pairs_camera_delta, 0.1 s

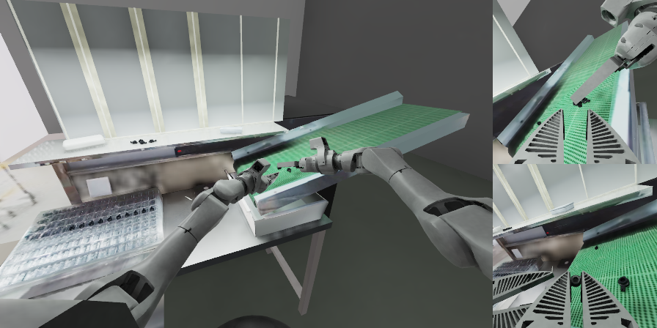R 157 4 877, -68 5 73, 73 1 68, 18. L 111 29 850, 54 -19 82, 71 63 -32, 41. Base. Camera 695, -1 -89 -45

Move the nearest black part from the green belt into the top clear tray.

R: position x=-1 y=-1 z=+0 rotation rx=+0.1 ry=+0.0 rz=+0.0 grip=-4 | L: position x=+1 y=-1 z=-1 rotation rx=+0.1 ry=+0.1 rz=+0.0 grip=+1 | base forward=+0 left=+0 turn_left=+0.0
